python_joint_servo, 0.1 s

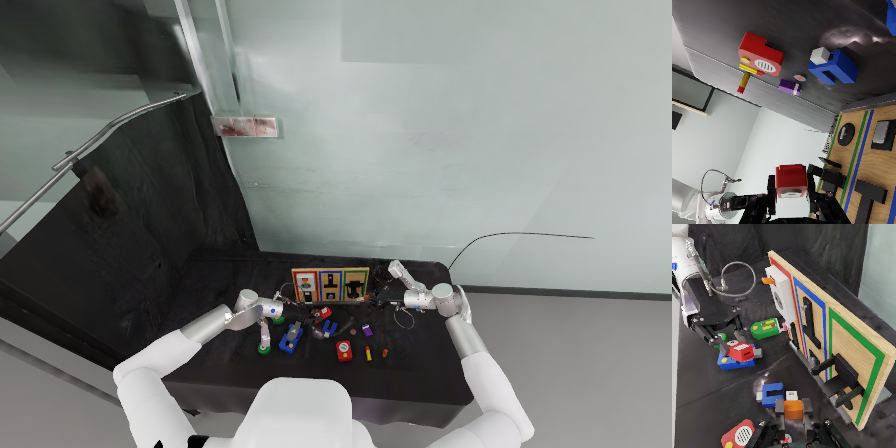R joints 50 54 -48 -82 48 26 58, 502 -148 230, 23 85 -47, 93 -33 -15, 17. L joints -61 49 77 -90 109 -28 33, 451 33 169, 16 -86 -49, 85 37 -37, 28. Camera -41 -64 1186, 67 5 -74, 8 -100 1
right.servo_j([0.873, 0.948, -0.830, -1.432, 0.831, 0.445, 1.013])
right.gripper.move(0.017)
left.servo_j([-1.072, 0.855, 1.339, -1.575, 1.904, -0.493, 0.567])
left.gripper.move(0.028)

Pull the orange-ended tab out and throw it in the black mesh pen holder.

right.servo_j([1.024, 0.884, -0.874, -1.350, 0.751, 0.732, 0.911])
right.gripper.move(0.001)
left.servo_j([-0.968, 0.883, 1.241, -1.676, 1.542, -0.616, 0.187])
left.gripper.move(0.014)
